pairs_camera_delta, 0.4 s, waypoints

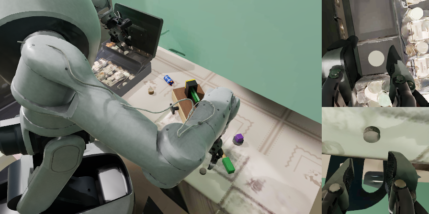R 156 199 878, -11 84 52, 89 32 -33, 40. L -179 -310 1270, 52 80 30, -72 60 -35, 33. Camera 844, 0 -67 -74

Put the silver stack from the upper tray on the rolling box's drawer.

R: position x=-2 y=+21 z=+8 rotation rx=-7.0 ry=-6.0 rz=+0.7 grip=+1 | L: position x=-1 y=+0 z=+0 rotation rx=-0.1 ry=-0.1 rz=+0.1 grip=+1
